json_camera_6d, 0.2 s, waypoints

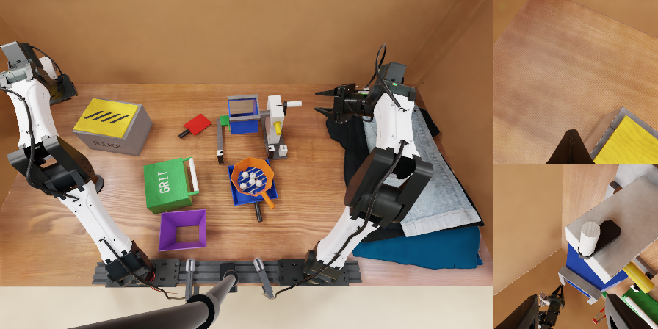R 219 -190 734, -71 -24 67, 8 91 41, 43. L -599 -233 805, -31 -14 94, 88 -41 23, 0. Camera 805, 0 -46 -89
{"right": {"position": [0.219, -0.190, 0.734], "rotation": [0.704, -0.344, 0.621, 0.077, 0.907, 0.414], "gripper": 0.043}, "left": {"position": [-0.599, -0.233, 0.805], "rotation": [-0.358, -0.899, -0.251, 0.880, -0.415, 0.231], "gripper": 0.000}}

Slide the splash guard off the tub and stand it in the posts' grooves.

{"right": {"position": [0.219, -0.190, 0.734], "rotation": [0.704, -0.344, 0.621, 0.078, 0.907, 0.415], "gripper": 0.044}, "left": {"position": [-0.595, -0.226, 0.811], "rotation": [-0.378, -0.890, -0.256, 0.870, -0.436, 0.230], "gripper": 0.001}}
